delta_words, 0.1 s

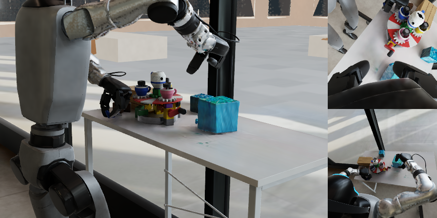R 85 173 1268, -46 77 44, 36 -29 89, 39, tips -27 54 126, -27 101 119, -53 38 50. L -171 357 1445, -27 92 -29, 75 1 -66, 14, tips 20 73 120, 21 91 122, 50 39 48. Camera 372, 0 22 97, 100 -1 0

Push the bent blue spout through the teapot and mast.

R right 0 tipaway 0 open 5t500500500i500500500m500500500 L up 23 near 7 tipnear 1 ccw 1 tipright 1 close 14i500500500
